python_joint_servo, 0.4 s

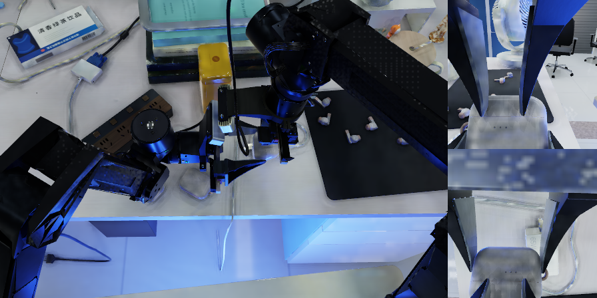R joints 27 103 96 -77 -9 -58, 307 -120 132, -1 15 -99, 100 -7 -3, 23. L joints -37 132 61 76 59 -4, 306 -110 95, -9 -99 4, -100 9 2, 59. Camera 21 -2 688, 43 -7 -90, -11 -99 3
right.servo_j([0.472, 1.801, 1.679, -1.344, -0.149, -1.012])
right.gripper.move(0.023)
left.servo_j([-0.640, 2.295, 1.070, 1.329, 1.025, -0.065])
left.gripper.move(0.059)

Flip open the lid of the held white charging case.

right.servo_j([0.422, 1.758, 1.615, -1.331, -0.141, -1.065])
right.gripper.move(0.022)
left.servo_j([-0.638, 2.295, 1.069, 1.335, 1.024, -0.062])
left.gripper.move(0.019)
